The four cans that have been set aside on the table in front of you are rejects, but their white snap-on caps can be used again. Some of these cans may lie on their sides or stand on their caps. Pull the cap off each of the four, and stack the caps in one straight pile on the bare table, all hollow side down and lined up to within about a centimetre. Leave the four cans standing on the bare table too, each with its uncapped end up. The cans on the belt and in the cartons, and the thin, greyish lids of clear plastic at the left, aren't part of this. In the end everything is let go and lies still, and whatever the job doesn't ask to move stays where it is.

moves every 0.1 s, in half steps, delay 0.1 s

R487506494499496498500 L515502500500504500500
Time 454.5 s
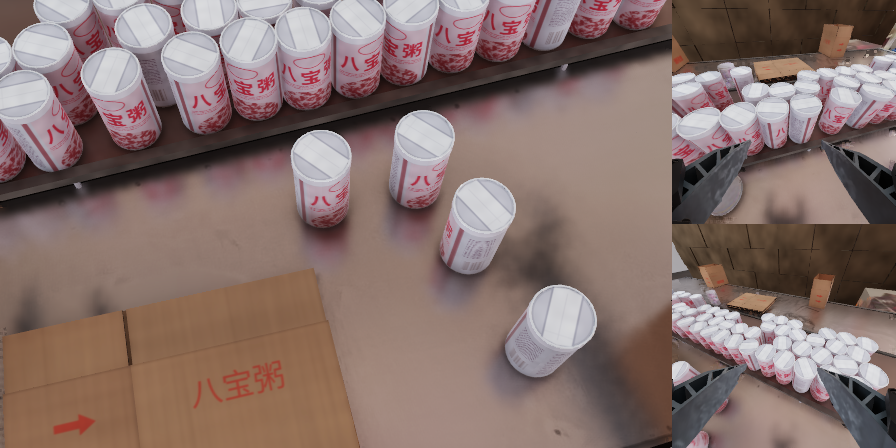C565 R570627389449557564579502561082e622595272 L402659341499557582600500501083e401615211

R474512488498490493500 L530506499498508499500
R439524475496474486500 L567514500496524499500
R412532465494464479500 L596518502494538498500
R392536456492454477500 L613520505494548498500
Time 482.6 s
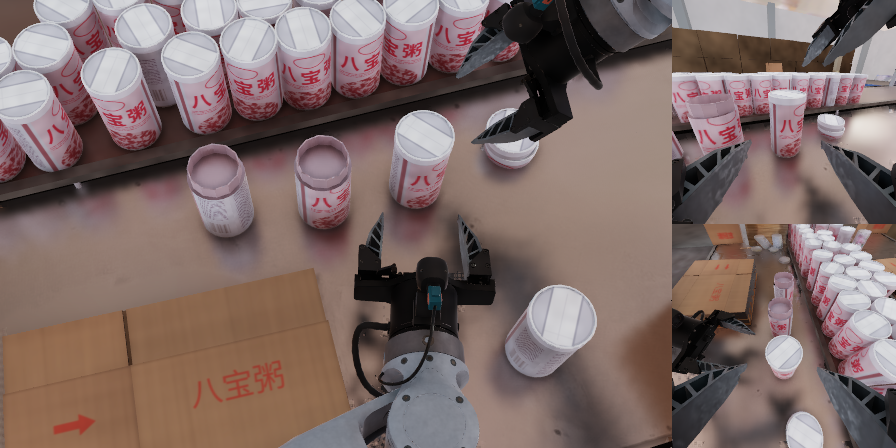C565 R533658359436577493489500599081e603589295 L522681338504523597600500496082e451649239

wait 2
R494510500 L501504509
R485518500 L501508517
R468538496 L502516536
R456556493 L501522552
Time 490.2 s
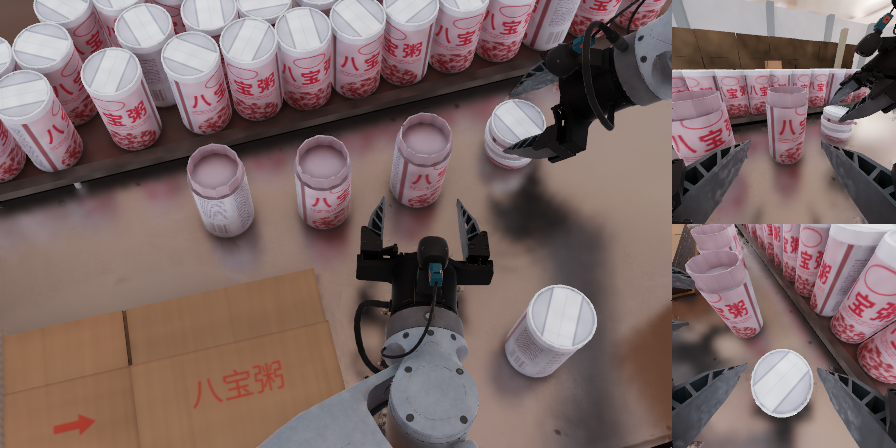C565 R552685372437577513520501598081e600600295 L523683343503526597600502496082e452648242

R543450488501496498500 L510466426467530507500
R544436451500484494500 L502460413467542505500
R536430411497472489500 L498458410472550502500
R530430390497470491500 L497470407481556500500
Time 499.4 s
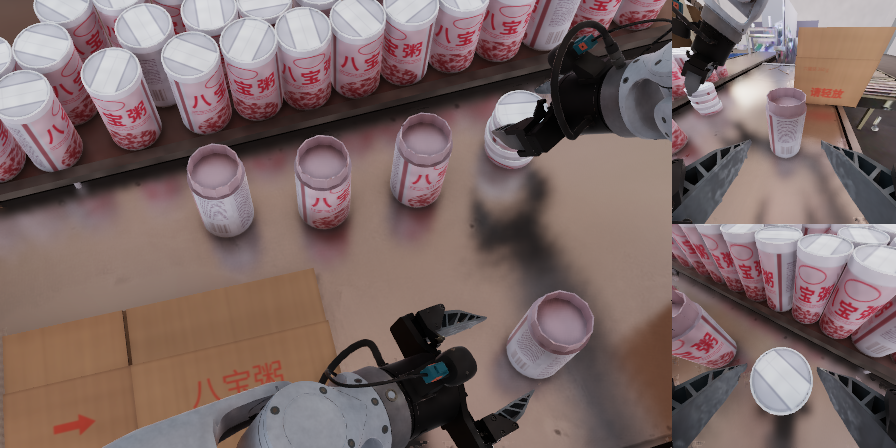C565 R553682374454577544570500572081e613593285 L542679298579545542547500412082e420632241

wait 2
R503494497 L495484496
R506490494 L489468495
R517474484 L482434490
R525460478 L474412488
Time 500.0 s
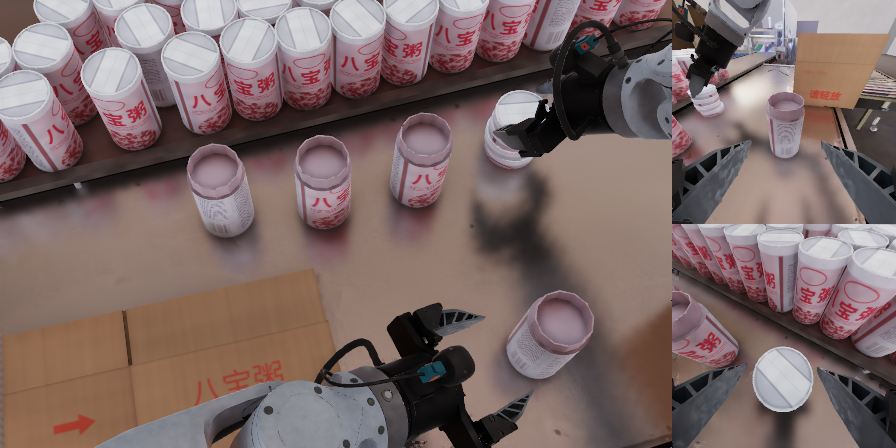C565 R554680372454578544569500572081e615591282 L539673296578546542547499412082e418630240

R537432469 L478422489
R545410462 L483448493
R547408464 L491476495
R543416467 L498490499
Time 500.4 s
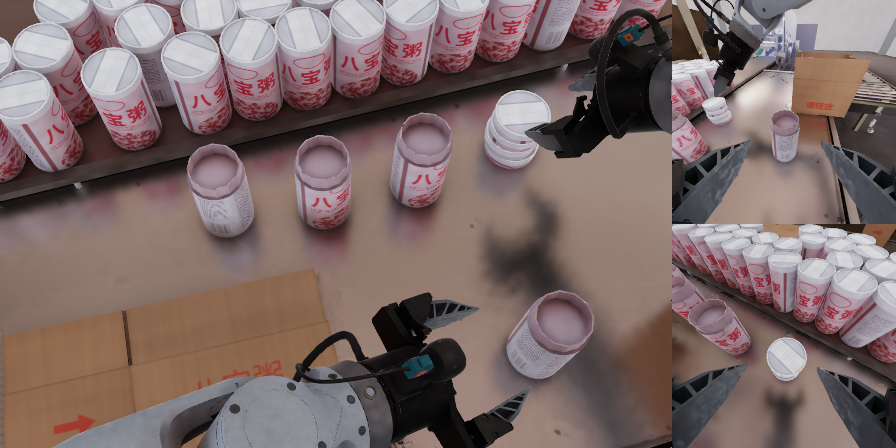C565 R561666365455578543569500572081e622588273 L536662295579545542547500412082e413626238

R532442476
R522460488
R511482493
R502492499
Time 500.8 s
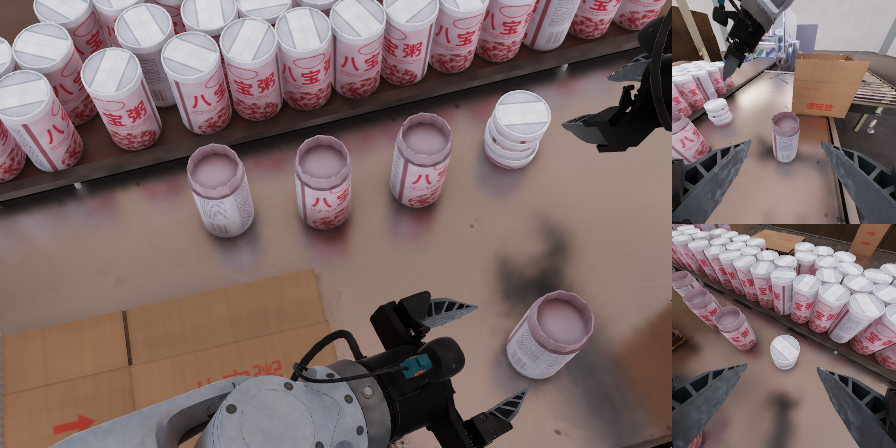C565 R566658361454577544570500572081e626587265 L536662295579545542547500412082e413625238

hold
hold
hold
hold
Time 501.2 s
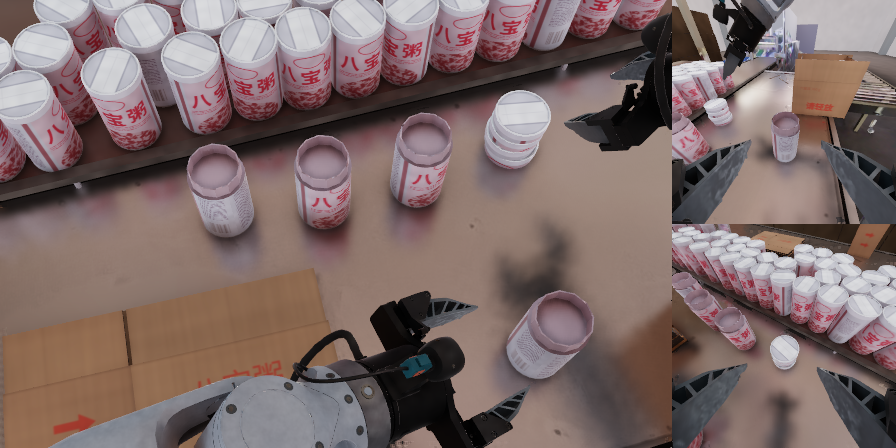C565 R566658361454577544570500572081e626587264 L536662295579545542547500412082e413625238

hold
hold
hold
hold
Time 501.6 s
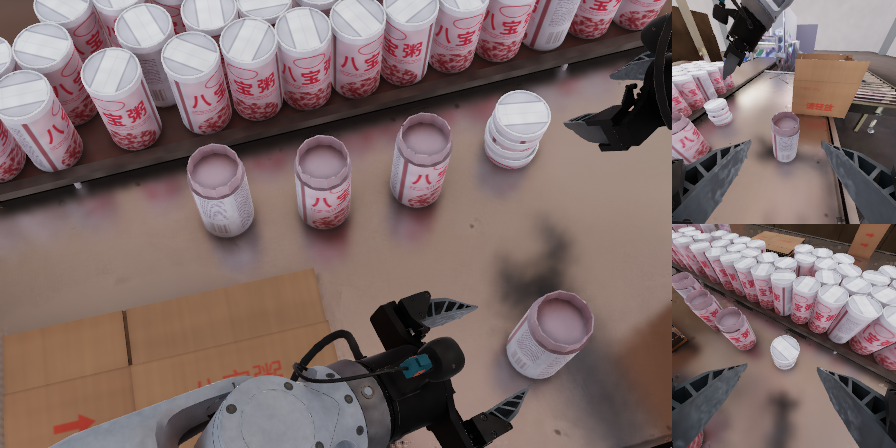C565 R566658361454577544570500572081e626587264 L536662295579545542547500412082e413625238

hold
hold
hold
hold
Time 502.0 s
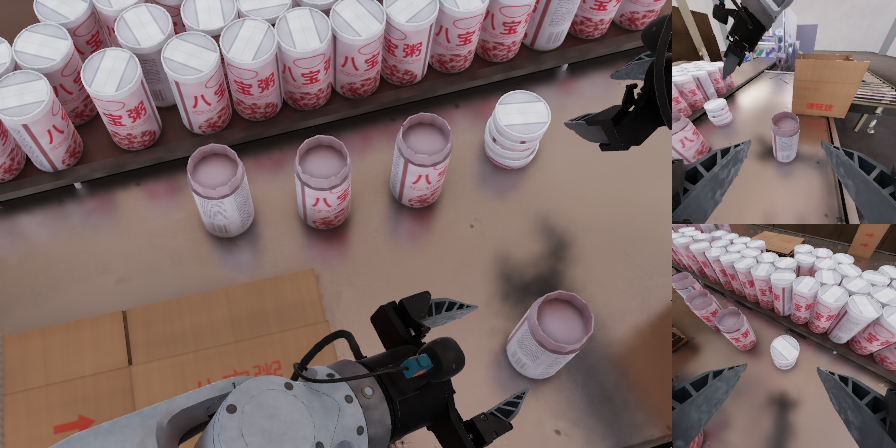C565 R566658361454577544570500572081e626587264 L536662295579545542547500412082e413625238

done
